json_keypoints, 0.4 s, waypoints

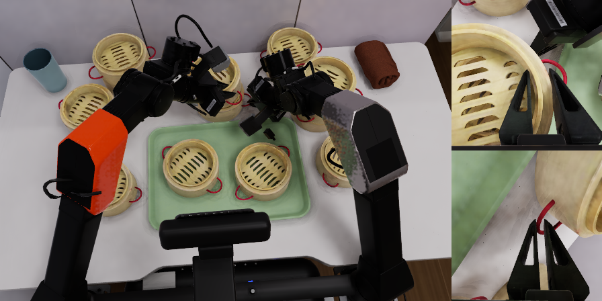R 464 -110 30, 42 47 -78, 51 59 63, 7. L 435 -43 118, 30 -75 -59, -92 -39 2, 17. Camera -31 -15 832, 41 -1 -91, -7 -100 -2
{"right": {"points": [413.5, -166.1, 123.1, 457.0, -118.0, 21.2, 470.7, -102.4, 37.9]}, "left": {"points": [399.3, 46.3, 188.8, 418.1, -50.4, 117.9, 452.2, -36.1, 117.1]}}

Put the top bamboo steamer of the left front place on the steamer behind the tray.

{"right": {"points": [413.5, -166.2, 123.1, 458.8, -116.3, 23.3, 469.1, -104.6, 35.8]}, "left": {"points": [398.7, 39.4, 183.3, 429.3, -52.8, 112.2, 447.4, -44.3, 111.8]}}
